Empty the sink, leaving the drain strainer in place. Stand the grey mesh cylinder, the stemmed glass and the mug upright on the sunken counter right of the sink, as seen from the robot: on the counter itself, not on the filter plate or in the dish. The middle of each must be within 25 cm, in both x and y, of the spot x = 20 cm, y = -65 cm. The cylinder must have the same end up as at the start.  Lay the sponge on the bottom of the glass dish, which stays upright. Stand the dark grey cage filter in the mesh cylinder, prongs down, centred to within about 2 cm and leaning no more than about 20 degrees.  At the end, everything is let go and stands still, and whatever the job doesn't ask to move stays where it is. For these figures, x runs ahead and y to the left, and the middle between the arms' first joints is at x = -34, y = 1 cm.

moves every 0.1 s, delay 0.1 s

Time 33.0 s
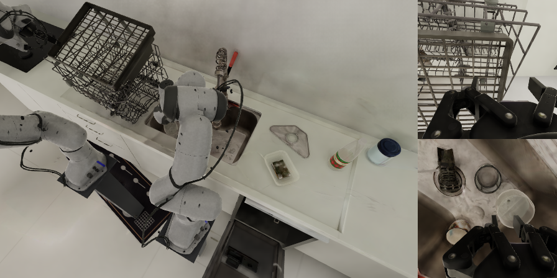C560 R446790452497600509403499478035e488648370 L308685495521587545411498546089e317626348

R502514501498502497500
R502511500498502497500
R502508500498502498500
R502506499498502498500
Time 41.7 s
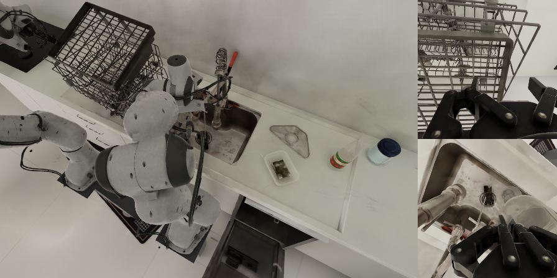C560 R479724418506599510401507491010e466618300 L308685495521587545411498546089e317626348

R537462452
R535466457500501501491
R533472462
R533476466
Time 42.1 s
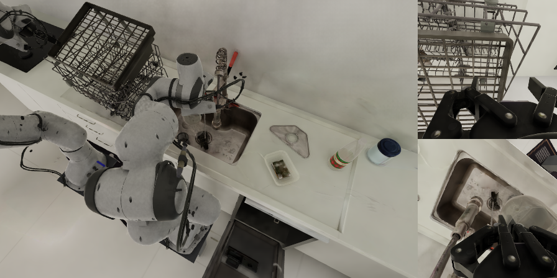C560 R490713408507599511401508491010e462621286 L308685495521587545411498546089e317626348

R536479470
R540480472
R545482476
R548483478497501499491
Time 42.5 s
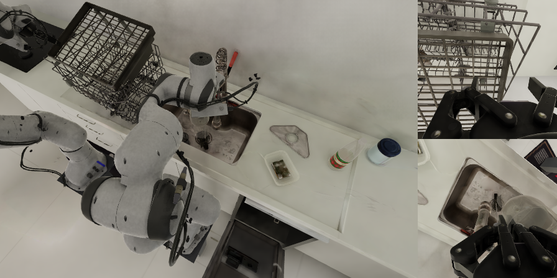C560 R500707402504599512401505491010e461623281 L308685495521587545411498546089e317626348

R550485483497501499491
R551486487497501499491
R552488493496501500491
R553491497496501500491
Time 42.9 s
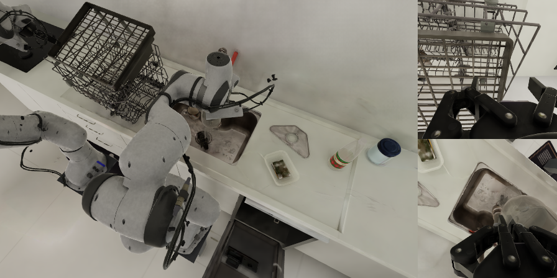C560 R511703398504599513401506491010e461623280 L308685495521587545411498546089e317626348

R554495503495502500491
R554498506495502500491
R554501510495501501491
R554503513496501501491
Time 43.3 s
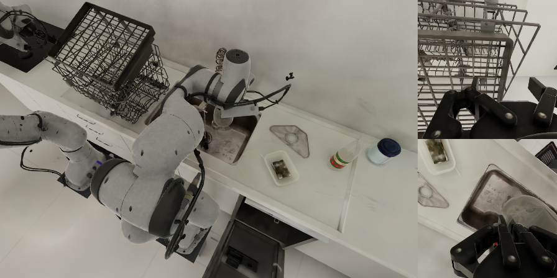C560 R524702398504599512400505492010e464620286 L308685495521587545411498546089e317626348

R555505515496501500491
R556506516497501500491
R556507516497501499491
R556507516497501499491
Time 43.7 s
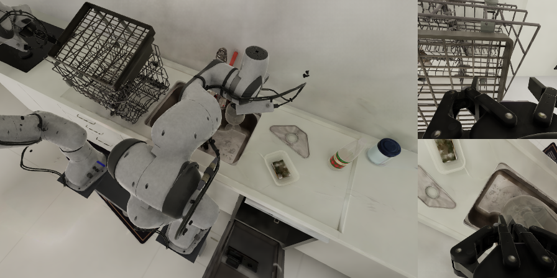C560 R539703403502599510400503492010e472617297 L308685495521587545411498546089e317626348

R555509516497501499491
R555510517497501499491
R555512517497501499491
R555513516497501499491
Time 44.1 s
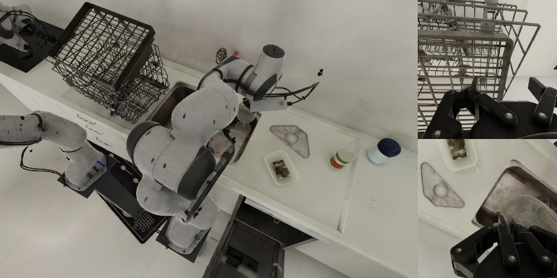C560 R551706407501600510400502493010e480616306 L308685495521587545411498546089e317626348

R554516516497501499491
R553518515
R550522515
R548525515
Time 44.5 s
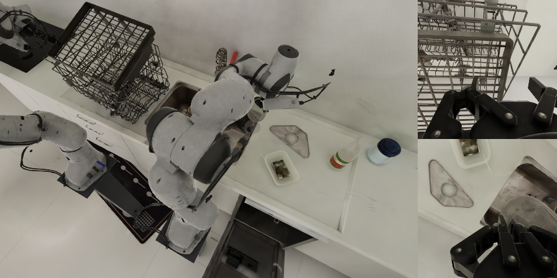C560 R565711412501600509400501493010e489618317 L308685495521587545411498546089e317626348

R544529514
R541532513
R538535512
R535537511
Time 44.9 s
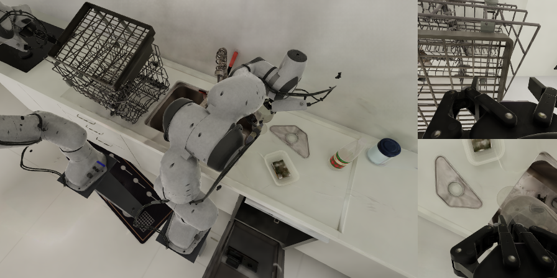C560 R576720416501600508400502493010e497621326 L308685495521587545411498546089e317626348

R531540510
R527542509
R520541506
R514538504
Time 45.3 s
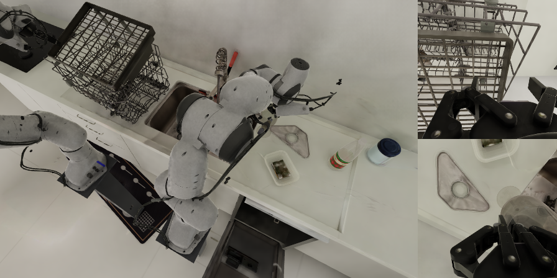C560 R582731418502600507400502493010e504624332 L308685495521587545411498546089e317626348

R509530502
R507524501
R505518500
R504515499
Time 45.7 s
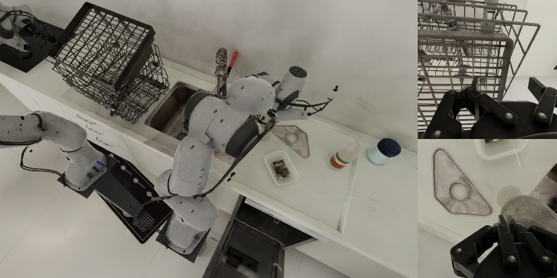C560 R585743420502600506400502493010e508628337 L308685495521587545411498546089e317626348

R503510499
R502509498
R502508498
R501509497
